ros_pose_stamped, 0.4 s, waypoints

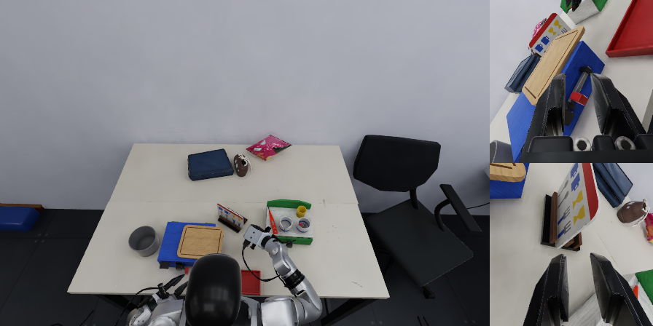R 329 -88 92, 72 52 -46, 69 -48 54, 24. L 138 151 91, 72 -68 -13, -56 -46 -68, 24. Camera -116 -47 1008, 66 -2 -75, -1 -100 1
right_pose: {position: {x: 0.3291, y: -0.0879, z: 0.0918}, orientation: {x: 0.687, y: 0.509, z: 0.519, w: 0.007}}
right_gripper: {position: 0.0242}
left_pose: {position: {x: 0.1383, y: 0.1511, z: 0.0906}, orientation: {x: -0.545, y: 0.518, z: -0.660, w: 0.001}}
left_gripper: {position: 0.0235}

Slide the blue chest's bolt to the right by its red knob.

right_pose: {position: {x: 0.2922, y: -0.0567, z: 0.0977}, orientation: {x: 0.443, y: 0.625, z: 0.609, w: 0.206}}
right_gripper: {position: 0.0248}
left_pose: {position: {x: 0.1234, y: 0.1608, z: 0.0664}, orientation: {x: -0.678, y: 0.233, z: -0.690, w: -0.097}}
left_gripper: {position: 0.0242}
